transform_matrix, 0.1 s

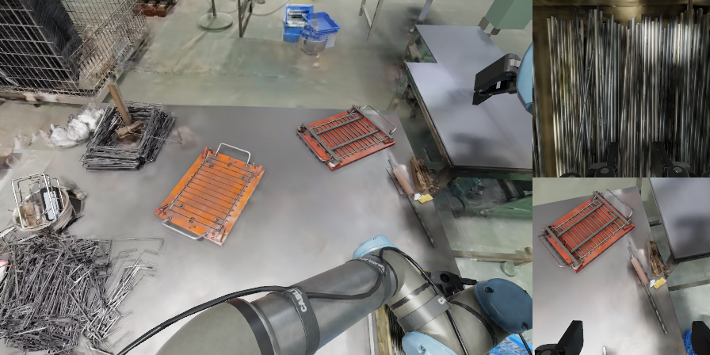R 544 -421 486, 47 -9 -88, -19 -98 0, 88. L 275 -413 20, 3 -3 -100, -4 -100 3, 31. Camera 159 -50 768, 60 4 -80, 6 -100 0
right matrix: 0.863 -0.186 0.470 0.544 -0.164 -0.983 -0.087 -0.421 0.478 -0.002 -0.878 0.486; gripper: 0.088
left matrix: 0.999 -0.039 0.030 0.275 -0.038 -0.999 -0.027 -0.413 0.031 0.026 -0.999 0.020; gripper: 0.031

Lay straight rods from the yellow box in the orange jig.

right matrix: 0.863 -0.187 0.470 0.543 -0.166 -0.982 -0.088 -0.421 0.478 -0.002 -0.878 0.485
left matrix: 0.999 -0.039 0.026 0.269 -0.037 -0.998 -0.053 -0.414 0.028 0.052 -0.998 0.021
